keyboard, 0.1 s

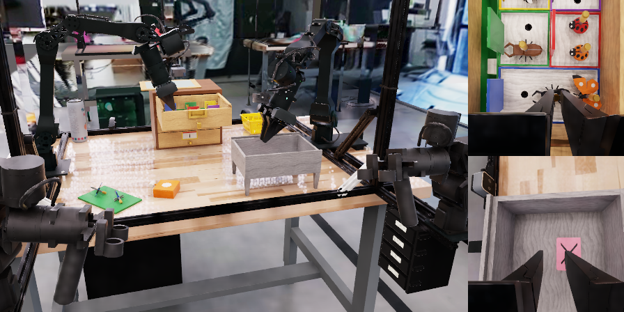R 87 367 1103, -43 87 -23, -23 15 96, 18. L -195 322 1276, 33 94 9, 27 0 -96, 7. Camera 503, 0 36 93, 100 0 0

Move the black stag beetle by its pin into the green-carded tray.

L> r3 x2
